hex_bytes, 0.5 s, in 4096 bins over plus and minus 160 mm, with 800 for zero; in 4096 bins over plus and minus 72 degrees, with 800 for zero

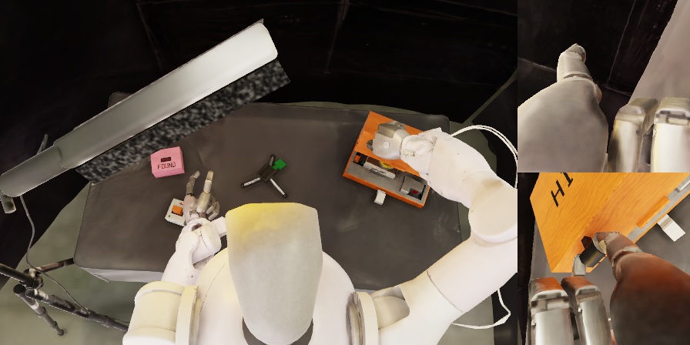R 358 1074 480, 28 84 47, 88 -3 -47, 22, tips -37 -87 195, -35 -116 195, -18 -80 97, 2 -80 89, 20 -86 80. L -154 1136 404, 48 -6 88, -46 83 31, 93, tips -55 53 197, -54 164 195, -16 78 99, 5 79 94, 23 83 83. Camera 1272, -1 94 34, 100 1 0

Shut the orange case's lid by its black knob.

3CA80F93E7F677D7FCD1D80080080080080080080080080080080080080080080080080080080080080000C800800800800800800800800800800800800800800800
